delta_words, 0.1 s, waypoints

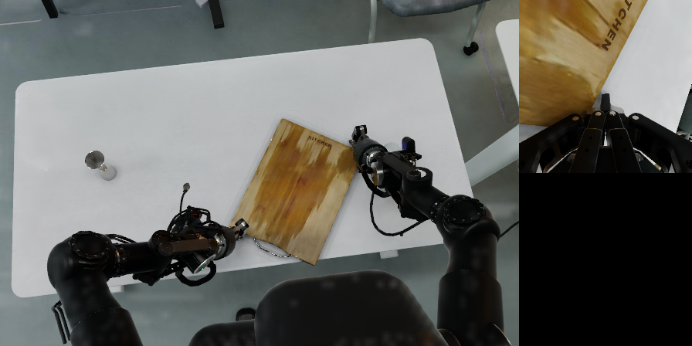R 255 1187 443, -10 82 57, -13 -58 80, 0. L -54 1188 188, 30 92 25, 71 -39 59, 0. Camera 1206, 0 96 29, 100 0 0

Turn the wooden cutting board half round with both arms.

R right 33 near 43 tipnear 5 tipright 1 L left 25 up 1 away 49 ccw 11 open 1
